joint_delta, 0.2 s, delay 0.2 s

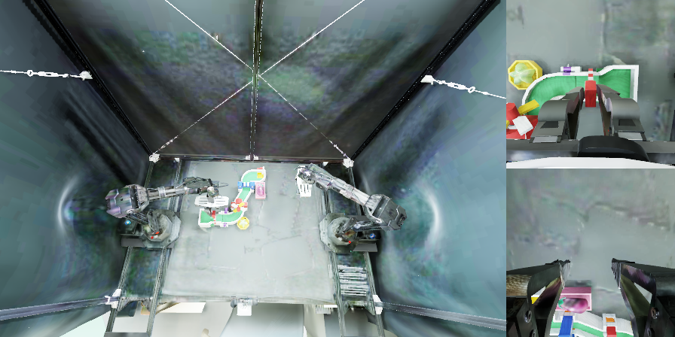R joints -39 -12 23 1 78 141, 182 -233 175, 1 1 -100, -100 0 -1, 39. L joints 23 -5 25 -16 75 -64, 57 180 141, -29 -1 -96, -1 100 0, 14. Camera -234 9 1226, 45 -1 -90, 2 -100 2

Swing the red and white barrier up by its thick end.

R500500500500500500501 L475488505491500483495
